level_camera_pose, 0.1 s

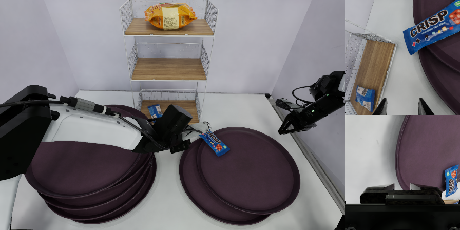R 431 485 461, -47 88 8, -83 -40 -39, 29. L 50 477 438, 41 60 69, 29 63 -72, 35. Camera 589, 1 66 75, 100 -1 0
R608621365453588508417460461029 L512619360541560569529563428035

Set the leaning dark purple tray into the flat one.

R608628361453588496419455462028 L516624350549566557503564423031
